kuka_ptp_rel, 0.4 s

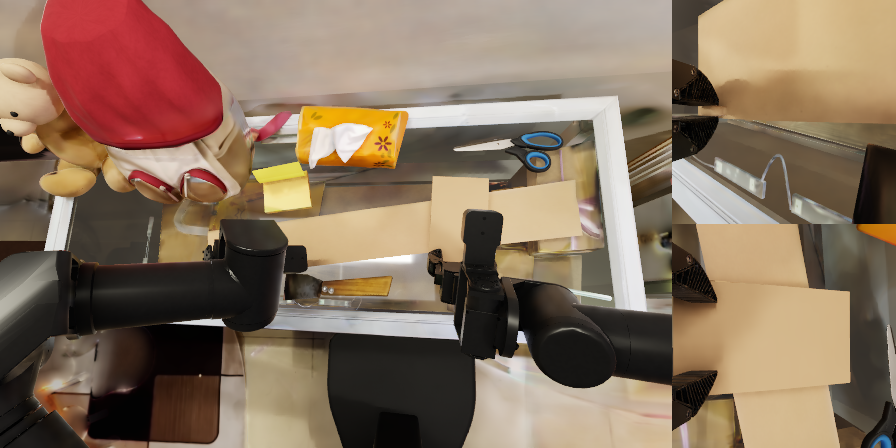R joints -82 -51 98 -135 -136 -3 -83, 389 -113 17, 42 -4 -91, -8 -100 1, 61. L joints 61 143 43 -126 51 89 -36, 347 374 18, -7 57 -82, -99 -13 0, 9. Camera 306 -3 723, 20 18 -96, 4 -98 -17

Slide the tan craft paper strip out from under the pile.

R: PTP_REL {A1 -0.01, A2 -0.01, A3 -0.01, A4 -0.05, A5 0.07, A6 0.00, A7 0.00}
R: GRIP(60.3)
L: PTP_REL {A1 -9.40, A2 -2.30, A3 -12.46, A4 -1.60, A5 -2.55, A6 -9.34, A7 -0.61}
L: GRIP(0.0)
